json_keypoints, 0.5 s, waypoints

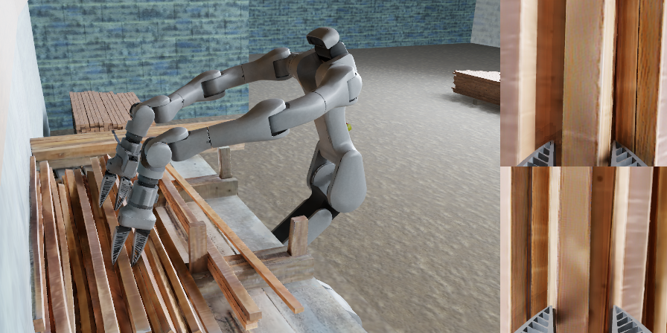R 605 -86 160, 41 1 -91, 91 3 41, 45. L 611 265 133, 34 0 -94, -94 -1 -34, 45. Base. Camera 757 1646 908, -34 -88 -34, -93 36 0
{"right": {"points": [555.7, -86.5, 269.4, 575.2, -86.6, 146.6, 634.5, -84.9, 173.3]}, "left": {"points": [569.9, 264.6, 245.4, 580.4, 264.2, 121.6, 641.2, 265.2, 143.6]}, "base": [0.0, 0.0, 0.000]}

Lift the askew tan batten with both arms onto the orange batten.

{"right": {"points": [554.5, -85.5, 269.1, 574.0, -85.5, 146.3, 633.4, -83.7, 173.0]}, "left": {"points": [570.7, 265.5, 246.6, 581.1, 265.7, 122.6, 642.5, 266.5, 145.0]}}
